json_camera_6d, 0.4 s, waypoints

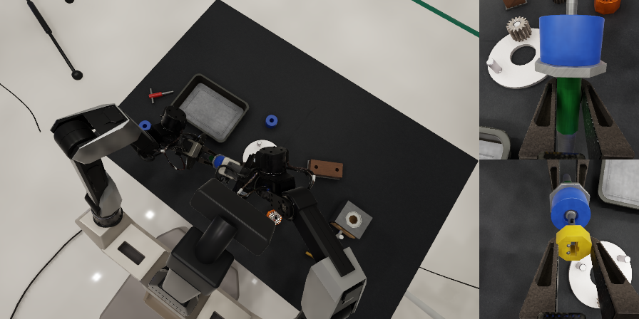R -16 28 685, -55 -24 80, 43 -90 3, 28. L -72 4 769, 87 42 28, -43 90 -4, 18. Camera 855, 0 -22 -98
{"right": {"position": [-0.016, 0.028, 0.685], "rotation": [-0.714, -0.359, -0.601, 0.428, -0.903, 0.030], "gripper": 0.028}, "left": {"position": [-0.072, 0.004, 0.769], "rotation": [0.265, 0.085, -0.960, -0.426, 0.904, -0.038], "gripper": 0.018}}

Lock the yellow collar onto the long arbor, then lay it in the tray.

{"right": {"position": [-0.020, 0.025, 0.691], "rotation": [-0.731, -0.361, -0.579, 0.424, -0.905, 0.028], "gripper": 0.000}, "left": {"position": [-0.072, 0.004, 0.769], "rotation": [0.266, 0.085, -0.960, -0.425, 0.904, -0.037], "gripper": 0.000}}
